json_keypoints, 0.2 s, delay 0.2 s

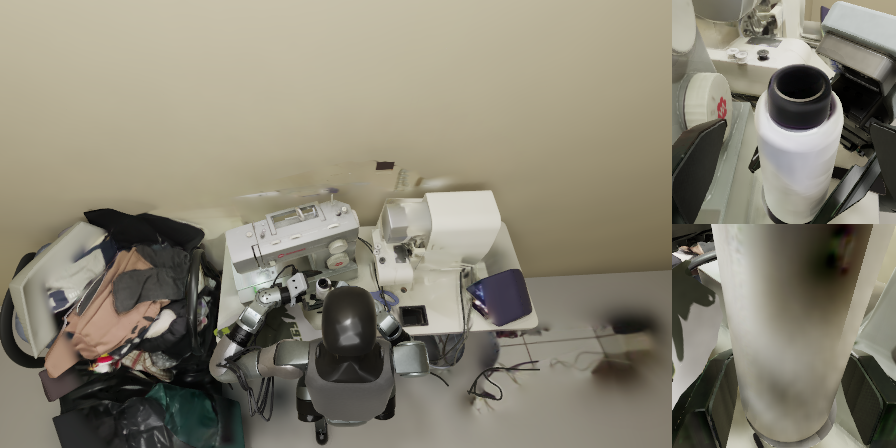R 215 81 139, 39 88 -27, 91 -41 -1, 54. L 209 76 198, 33 -91 -25, -94 -33 -1, 82. Camera -132 46 1182, 49 0 -87, 3 -100 2
{"right": {"points": [168.0, -24.8, 170.5, 181.3, 96.0, 138.9, 248.9, 65.7, 138.4]}, "left": {"points": [169.9, 184.9, 228.0, 161.1, 58.6, 197.1, 257.0, 92.7, 198.3]}}

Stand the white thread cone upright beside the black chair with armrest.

{"right": {"points": [168.0, -24.8, 170.1, 199.6, 87.8, 138.3, 230.6, 73.9, 138.0]}, "left": {"points": [171.6, 175.0, 222.6, 188.9, 58.0, 191.7, 232.8, 73.9, 191.0]}}
